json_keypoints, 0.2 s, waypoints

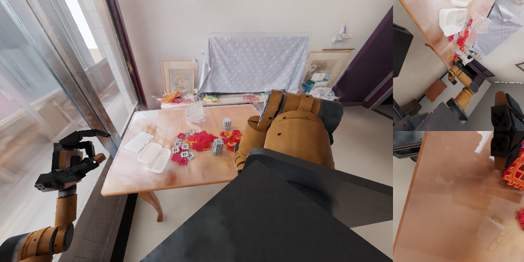R 282 -679 23, 13 6 -99, -59 81 -3, 69, tips -94 -71 152, -117 -142 155, -93 -161 152, -38 -90 42, -19 -109 35. L 523 41 328, -39 -92 2, 92 -38 10, 69, tips -93 70 152, -117 143 154, -92 160 151, -37 91 42, -18 109 35. Base. Head -38 42. Camera 79 -39 679, 59 -46 -66, -61 -79 0
{"right": {"points": [265.9, -686.4, 141.9, 308.2, -715.3, 24.6, 255.6, -643.0, 21.8], "thumb": [-94.3, -70.6, 151.8], "index": [-117.5, -142.3, 154.8], "middle": [-92.7, -160.5, 152.2], "ring": [-37.5, -90.5, 42.1], "little": [-18.7, -108.9, 35.2]}, "left": {"points": [569.3, 151.4, 325.6, 563.5, 23.7, 332.5, 481.8, 58.0, 324.0], "thumb": [-93.3, 70.3, 152.1], "index": [-117.3, 142.9, 154.0], "middle": [-91.9, 160.1, 151.1], "ring": [-37.3, 90.8, 41.6], "little": [-18.4, 109.1, 35.0]}, "base": [0.0, 0.0, 0.000], "head": [-0.662, 0.733]}

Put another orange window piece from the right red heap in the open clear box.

{"right": {"points": [266.3, -685.7, 139.0, 308.3, -714.0, 21.7, 256.4, -642.7, 19.0], "thumb": [-94.2, -70.6, 151.8], "index": [-117.9, -142.9, 154.8], "middle": [-93.4, -161.3, 152.1], "ring": [-37.7, -90.7, 42.1], "little": [-18.8, -109.0, 35.3]}, "left": {"points": [569.2, 151.3, 325.4, 563.0, 23.8, 332.3, 482.2, 57.7, 323.8], "index": [-117.6, 143.2, 154.0], "middle": [-92.0, 160.2, 151.0], "ring": [-37.3, 90.9, 41.8], "little": [-18.4, 109.2, 35.2]}}
